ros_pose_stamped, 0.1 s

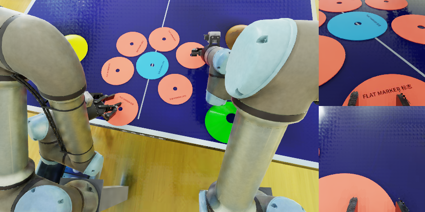R 661 -163 25, 71 8 -70, 8 -100 -3, 45. L 389 213 27, 57 -58 -58, -71 -71 2, 45. Camera 79 -2 756, 37 4 -93, 4 -100 -2
right_pose: {position: {x: 0.6613, y: -0.1631, z: 0.0255}, orientation: {x: -0.920, y: -0.029, z: -0.389, w: 0.029}}
right_gripper: {position: 0.0452}
left_pose: {position: {x: 0.3889, y: 0.2132, z: 0.0266}, orientation: {x: 0.823, y: -0.335, z: 0.420, w: 0.183}}
left_gripper: {position: 0.0450}

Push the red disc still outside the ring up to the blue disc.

right_pose: {position: {x: 0.6919, y: -0.1592, z: 0.0202}, orientation: {x: -0.917, y: -0.079, z: -0.387, w: 0.049}}
right_gripper: {position: 0.0449}
left_pose: {position: {x: 0.3362, y: 0.2198, z: 0.0285}, orientation: {x: 0.768, y: -0.442, z: 0.405, w: 0.225}}
left_gripper: {position: 0.0452}
